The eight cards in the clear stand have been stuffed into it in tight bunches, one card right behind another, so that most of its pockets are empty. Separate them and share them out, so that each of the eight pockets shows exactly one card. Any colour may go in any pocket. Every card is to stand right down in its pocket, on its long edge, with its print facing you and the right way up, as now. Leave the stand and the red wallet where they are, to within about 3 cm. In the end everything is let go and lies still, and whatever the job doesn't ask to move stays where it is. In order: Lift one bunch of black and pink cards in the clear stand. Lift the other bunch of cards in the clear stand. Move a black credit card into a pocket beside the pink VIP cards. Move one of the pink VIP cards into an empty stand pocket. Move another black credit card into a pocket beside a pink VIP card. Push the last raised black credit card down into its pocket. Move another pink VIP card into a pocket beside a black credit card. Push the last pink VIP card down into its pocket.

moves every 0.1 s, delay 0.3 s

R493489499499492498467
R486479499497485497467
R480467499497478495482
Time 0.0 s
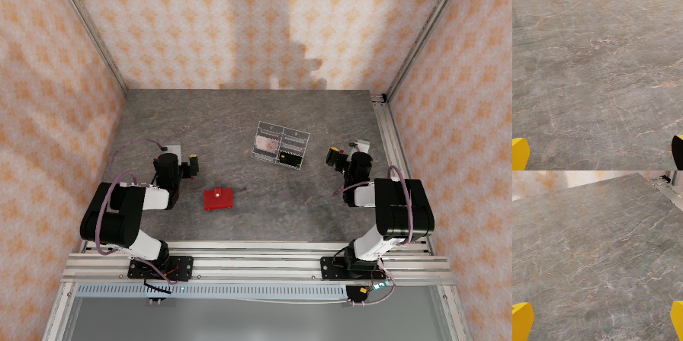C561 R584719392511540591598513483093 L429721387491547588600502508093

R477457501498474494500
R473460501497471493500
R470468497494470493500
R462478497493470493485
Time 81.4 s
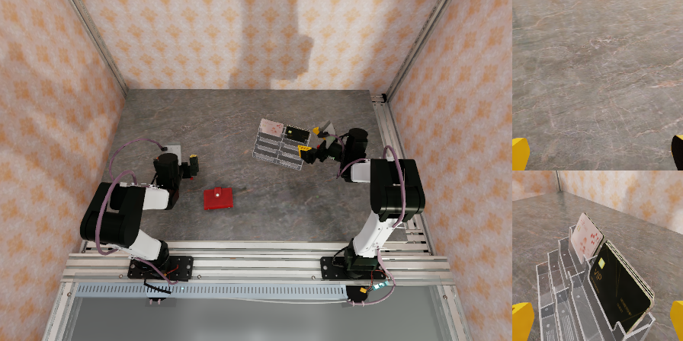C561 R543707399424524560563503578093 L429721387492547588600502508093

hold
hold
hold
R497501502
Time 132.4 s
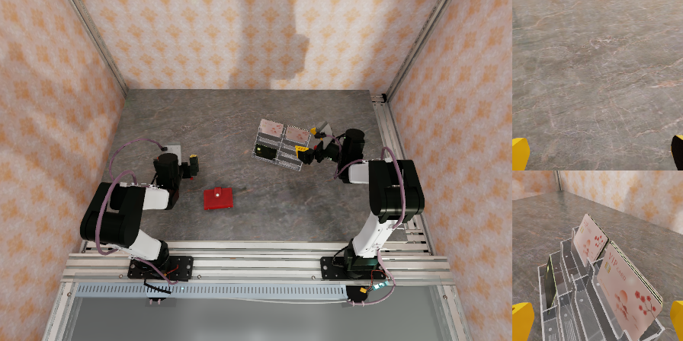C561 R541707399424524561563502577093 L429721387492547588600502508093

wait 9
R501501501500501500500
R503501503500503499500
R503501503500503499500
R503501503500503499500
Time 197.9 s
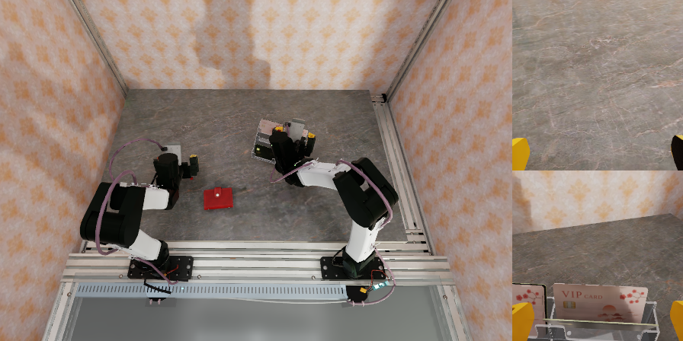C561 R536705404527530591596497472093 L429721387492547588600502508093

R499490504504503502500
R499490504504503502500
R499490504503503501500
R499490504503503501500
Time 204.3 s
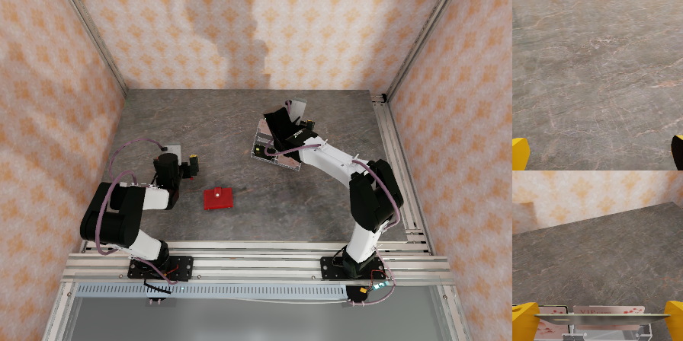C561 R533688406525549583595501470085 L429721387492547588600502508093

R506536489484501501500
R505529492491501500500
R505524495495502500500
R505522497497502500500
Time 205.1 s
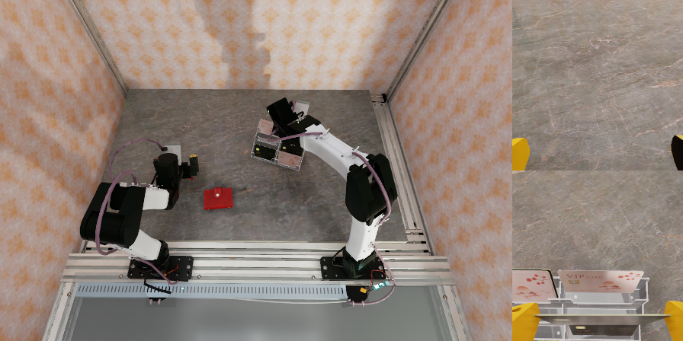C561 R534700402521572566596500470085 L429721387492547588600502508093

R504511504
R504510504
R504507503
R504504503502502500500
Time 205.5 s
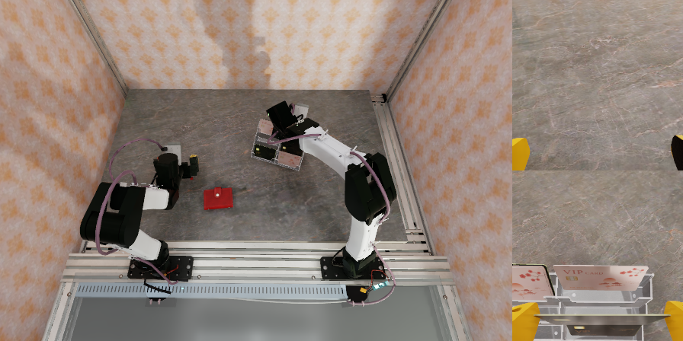C561 R534703402521573566596500470085 L429721387492547588600502508093

R504502503
R505502503
R504500503
R505500502
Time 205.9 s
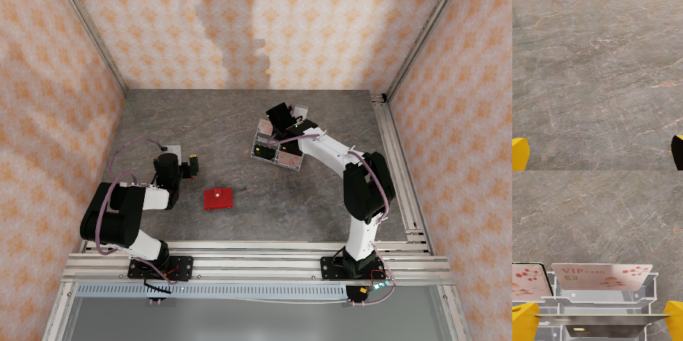C561 R534705403521573565595500470085 L429721387492547588600502508093

R505500502
R504500502
R503499501
R502499501
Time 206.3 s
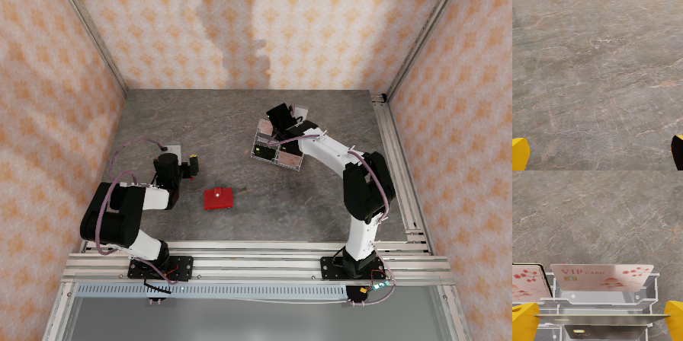C561 R534705403521572566595500470085 L429721387492547588600502508093

hold
R501499500
R501499500
R502499500
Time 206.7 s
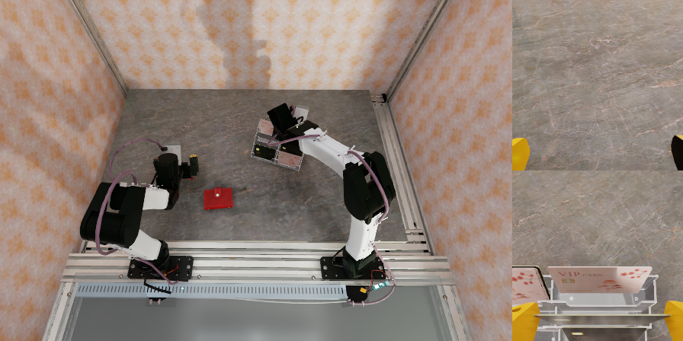C561 R535705403521572566595500469085 L429721387492547588600502508093

hold
hold
hold
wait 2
R500503500
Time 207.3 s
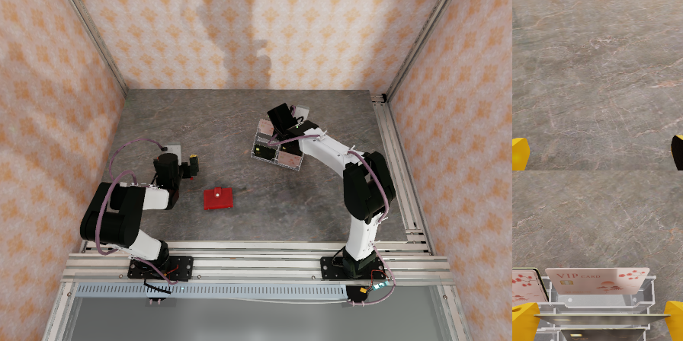C561 R535705403522572566595500469085 L429721387492547588600502508093

R500506501
R500508501
R500506502
R499508502
R499510501
R499512501
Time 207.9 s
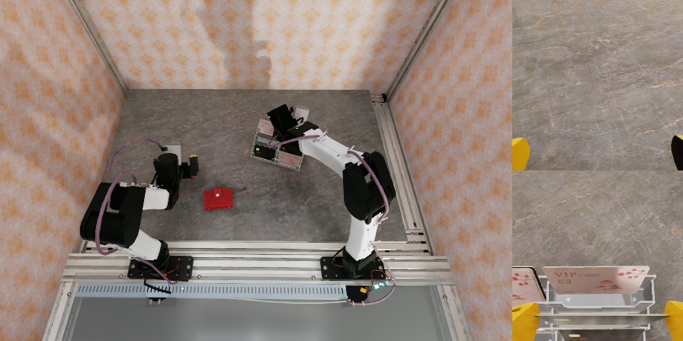C561 R536706403522572566595500469085 L429721387492547588600502508093

R499513500
R499509501
R499509501
R498509501
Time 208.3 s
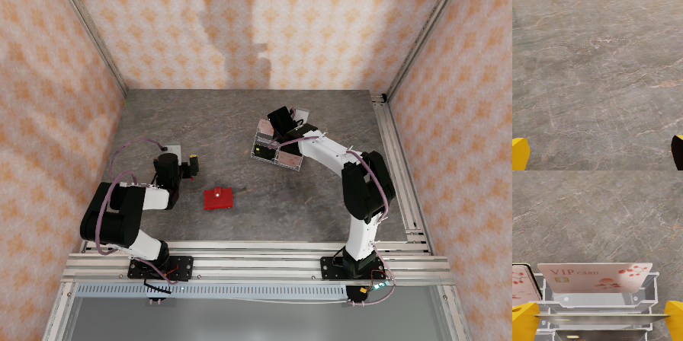C561 R536708403522572566595500469085 L429721387492547588600502508093

R498511501
R498511501
R498511501
R498511500
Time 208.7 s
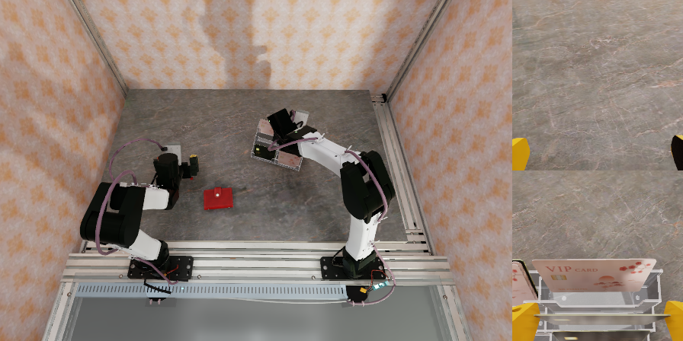C561 R536710403522572566595500469085 L429721387492547588600502508093

R498509500
R498506500
R497504501
R497503501
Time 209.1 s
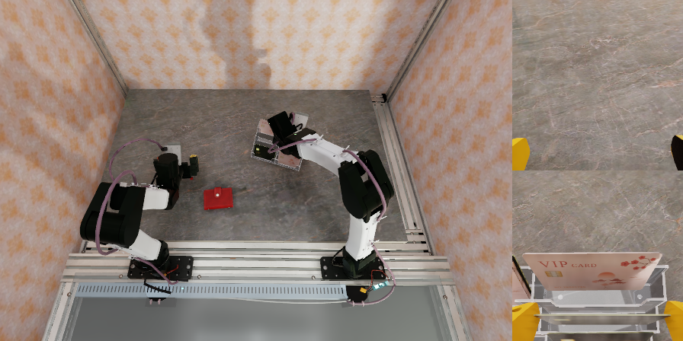C561 R536713403522572566595500469085 L429721387492547588600502508093

R497503501
R498503500
R498503500
R498501500
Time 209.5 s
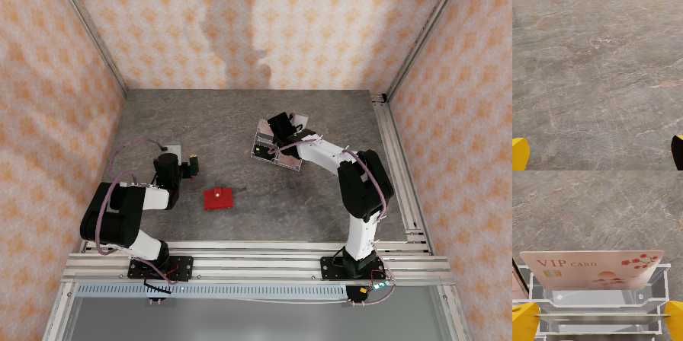C561 R536714403522572566595500468085 L429721387492547588600502508093

hold
hold
R500500500500500500514 L511493505501508499500
R500500500500500500509 L522486510502516498500
R500500500500500500506 L533479515503523497500
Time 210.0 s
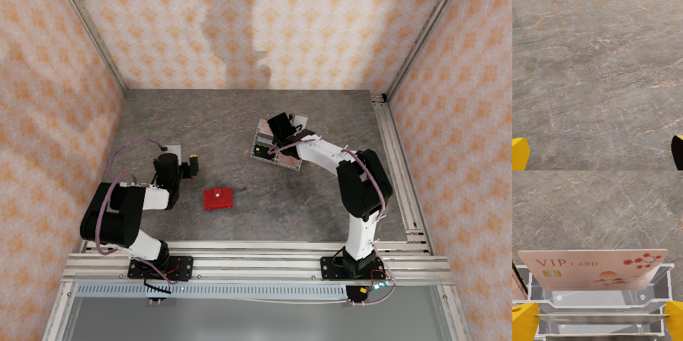C561 R536714403522572566595500468085 L429721387492547588600502508093

L540472518504528497500
L541470518504530497500
L541472516503530497500
L541473514503531497500
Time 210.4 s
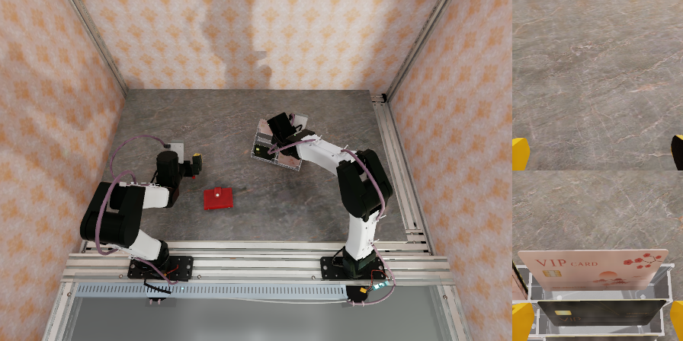C561 R536714403522572566595500468093 L434719389503546589600500496093

L542476512502531497500
R498487495 L542481511501532497500
R496473490 L542486510500532498500
R501464482501500500500 L541493509500532498500
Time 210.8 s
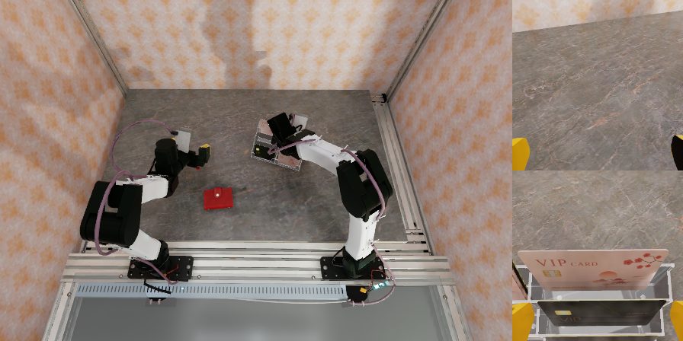C561 R536714403522572566595500468093 L445709396528540587595496470093

R505454477504500500500 L539496507500532498500
R517453470508500499500 L536501506500530498500
R528460465510501498500 L533503504500528497500
R529473467508501497500 L527504502500524498500
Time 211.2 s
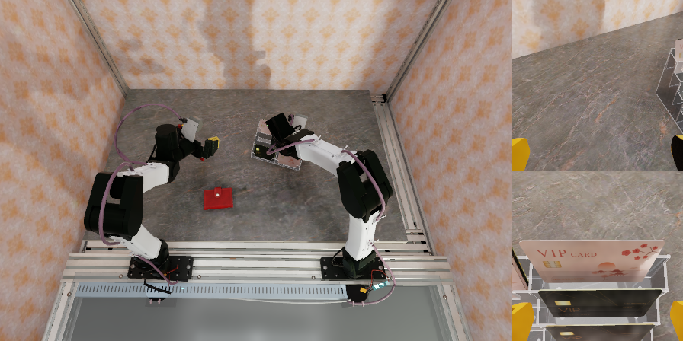C561 R535711400523572565595499468093 L458702402556535575582495442093

R527477472510500497500 L526504501500523498500
R526477474512499497500 L526503502500524498500
R525476474513498497500 L525503502500523497500
R525472475514498497500 L526505501500523497500
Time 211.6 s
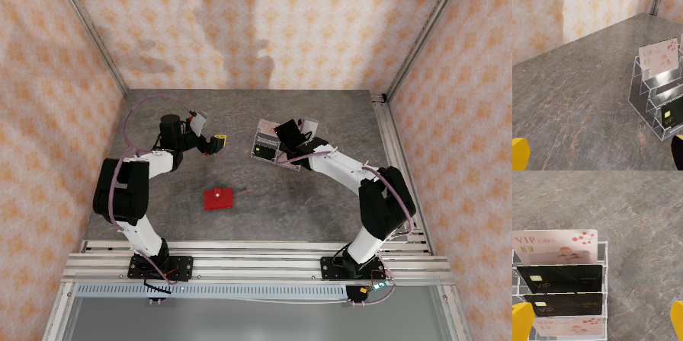C561 R543705390525568569594499466093 L466702405570533564569494428093

R525472475515497497500 L528507499499524497500
R524475476514497497500 L526506499499523498500
R526476475514498496500 L527506499499524498500
R526476476514498496500 L528507496499524497500
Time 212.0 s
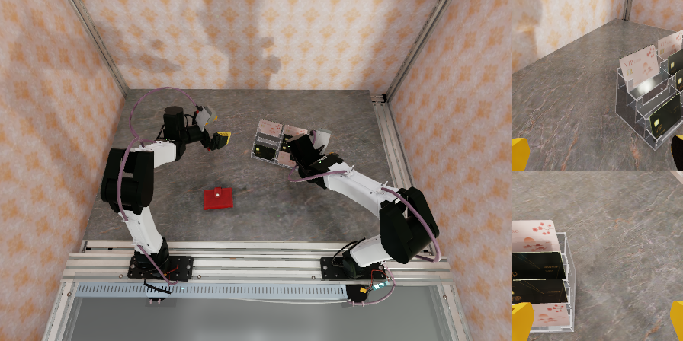C561 R552703381528561574594499466093 L471701408581529551555495416093

R526478476513498496500 L528509495498524497500
R517480485510498497500 L529511494497524497500
R507484494506498497500 L529511494497524497500
R501488500504499498500 L527511493497523497500
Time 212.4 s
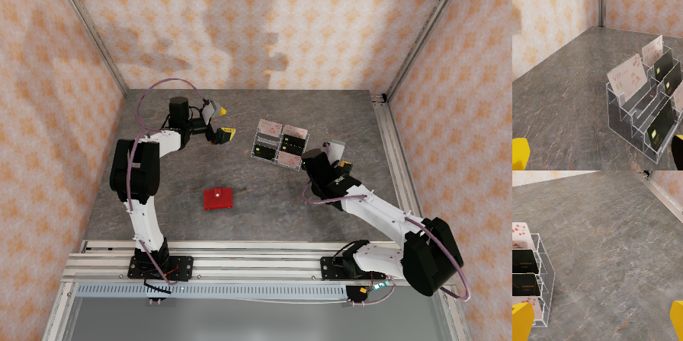C561 R562699370529550582594500467093 L479700412590525535536498407093

R500492500502499498500 L523513489496519498500
R501492500 L519514487494516498500
R501493500 L516514486494513498500
R500493500 L515513488494512498500
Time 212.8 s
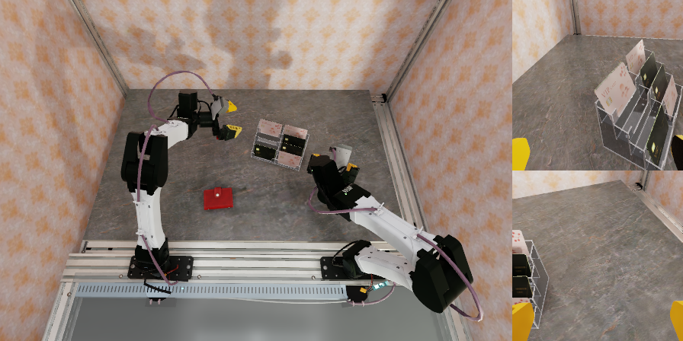C561 R564697369529546584594500467093 L486700415595523519520501402093

R500493500 L513513489494511498500
R500494500 L513513490495511498500
R500495500 L513513490495510498500
R499497500 L511512489494509498500
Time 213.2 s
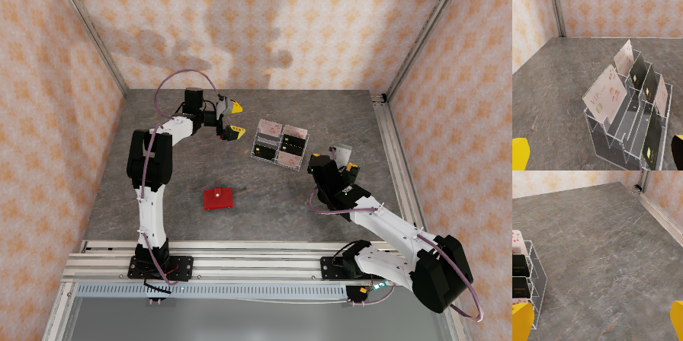C561 R564696369529546584595499468093 L489701414596523513513501401093

L508511489494507498500
L506510490494506498500
L505509491494506498500
L505509491494506498500
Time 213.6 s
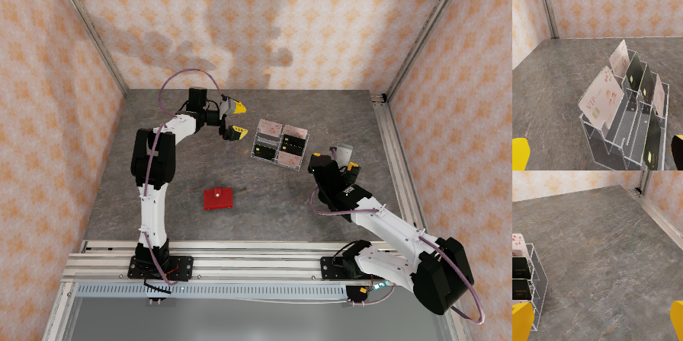C561 R564695369529545584595499468093 L492702414597523509508502400093

L505509491494506498500
L504509491494504499500
L502506493496503499500
L501501496
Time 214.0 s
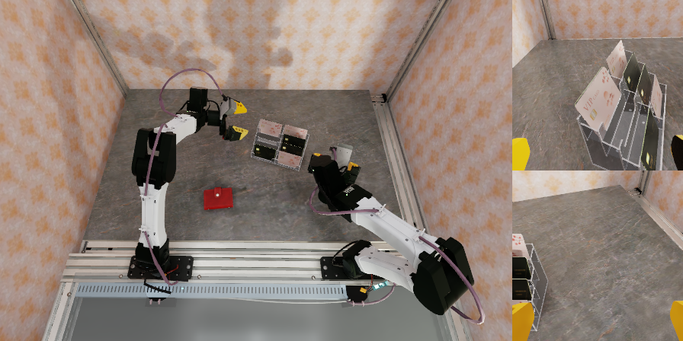C561 R564695369529545584595499468093 L492702413597522506506501400093

hold
hold
hold
hold
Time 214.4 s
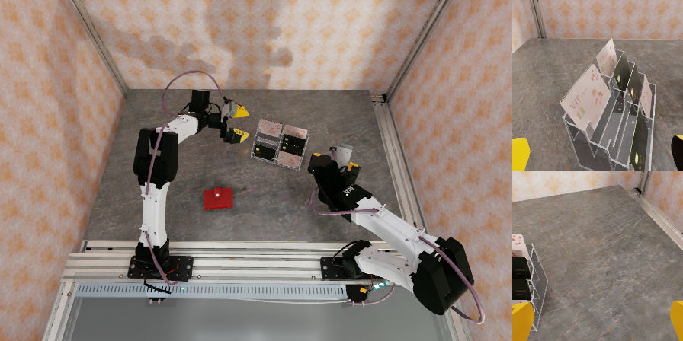C561 R564695369529545584595499468093 L493704411598521502503497400093

hold
hold
hold
L508502502
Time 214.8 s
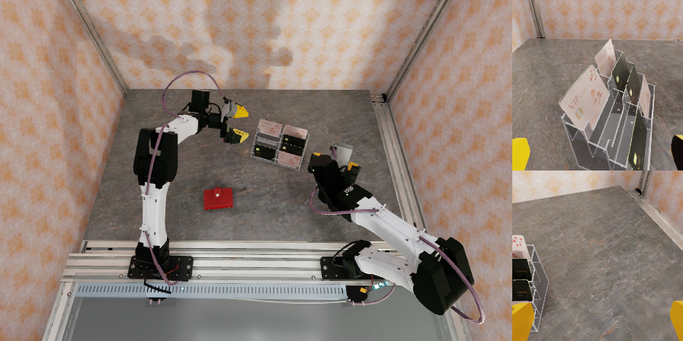C561 R564695369529545585595499468093 L493704411598521502503496400093

L515504503
L518504503
L518503505
L515500507
L511499509502497501500
L509499510502496501500
L509500509502496501500
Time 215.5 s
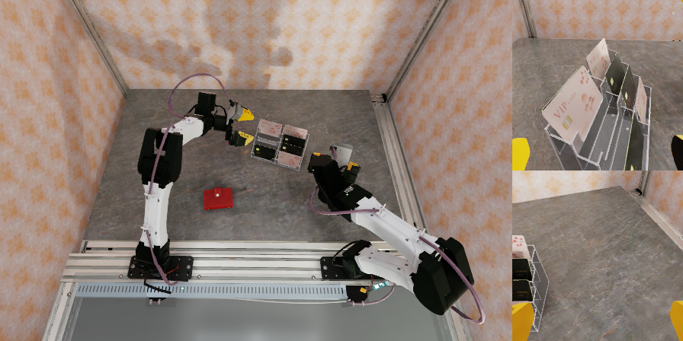C561 R564695369529545585595499468093 L498706409598521498499495400093

L509501508502496501500
L509502507502496501500
L508502507502496502500
L505501508501496502500
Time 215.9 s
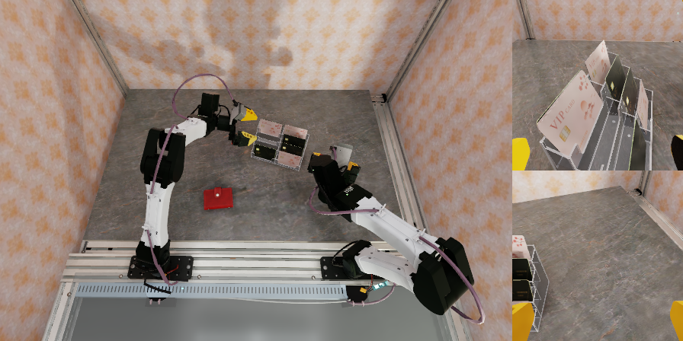C561 R564695369529545585595499468093 L501707409598520498499495400093

L502501508501495502500
L501501509501495501500
L500500508501495501500
L500500508501496501500
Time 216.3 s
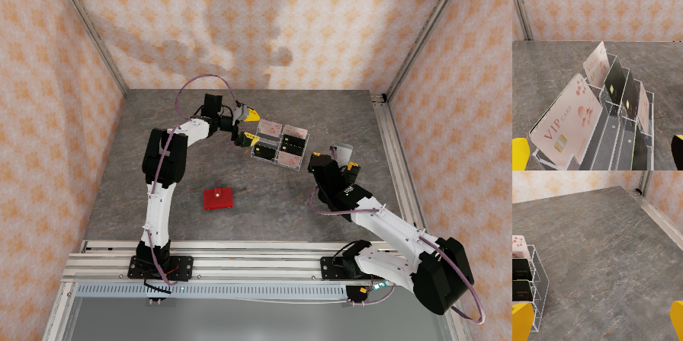C561 R564695369529545585595499468093 L503707409598520497498495400093

L500501506501497501500
L500501504
L500501502
hold
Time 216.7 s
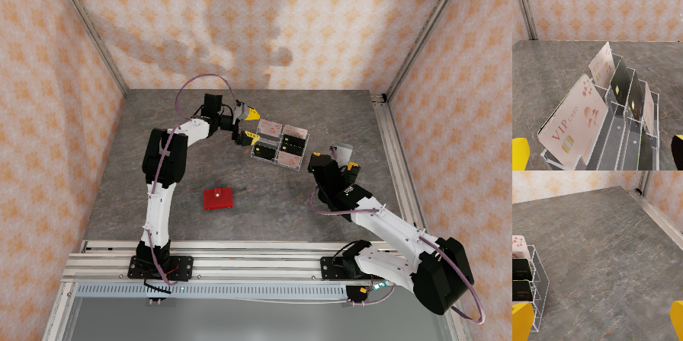C561 R564695369529545585595499468093 L503707411598521500501496400093

hold
hold
hold
hold
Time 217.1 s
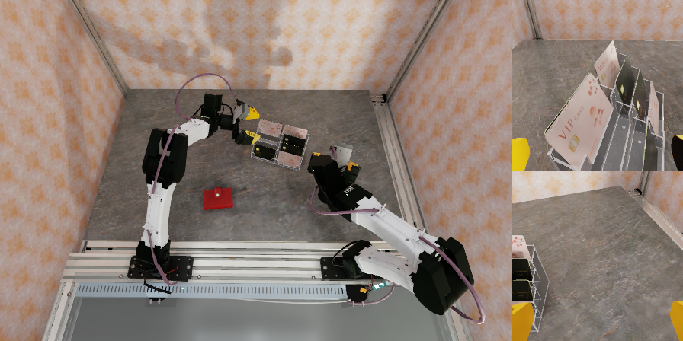C561 R564695369529545585595499468093 L503707412598521501502497400093

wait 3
L502501500
L505501500
L504500500
L504498501
L502496502
L501496503
L501496503
